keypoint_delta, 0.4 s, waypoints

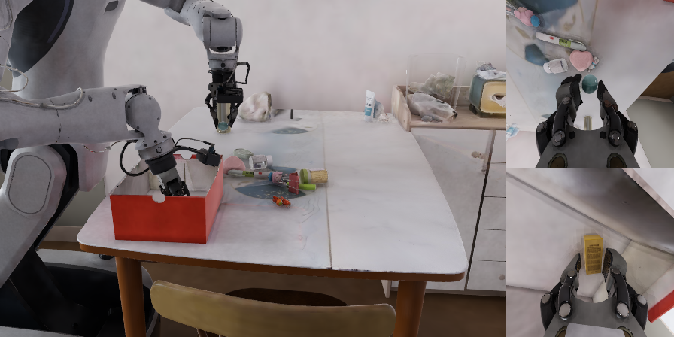R -150 482 983, 34 94 -4, 36 -17 -92, 40. L -82 370 1322, 0 100 -8, -100 0 -10, 26. Camera 512, 0 36 93, 100 0 0

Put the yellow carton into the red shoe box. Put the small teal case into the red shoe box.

R501466500499500505502498496 L500500500526500503474500498
